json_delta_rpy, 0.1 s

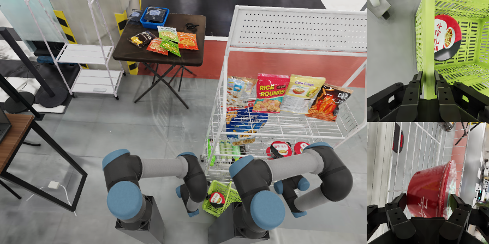R 494 -627 466, 81 20 -55, 53 13 84, 69. L 256 -134 188, -15 -35 -93, -36 -85 38, 17. Camera -165 48 1849, 56 2 -83, 6 -100 2

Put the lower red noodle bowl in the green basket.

{"right": {"position": {"x": -4.9, "y": -0.2, "z": 2.2}, "rotation": {"roll": 0.0, "pitch": 0.1, "yaw": 0.9}, "grip": 0.34}, "left": {"grip": 0.00}}
